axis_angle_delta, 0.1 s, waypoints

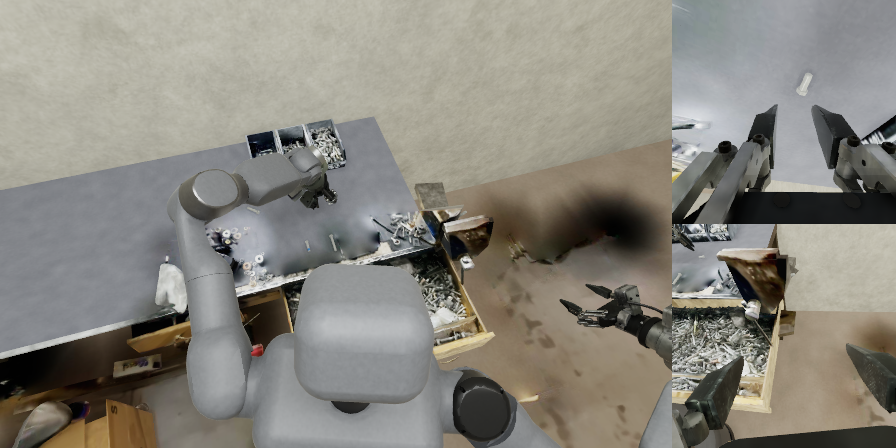R 304 -565 233, 69 41 -59, 51 -86 0, 88. L 669 69 60, 29 -25 -92, 73 69 4, 30. Camera -120 31 1181, 52 1 -85, 6 -100 2

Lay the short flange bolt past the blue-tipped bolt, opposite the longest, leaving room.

left position: 1.0 0.6 -0.2; rotation: 0.16 0.25 -0.95 5.3; gripper: 3.1
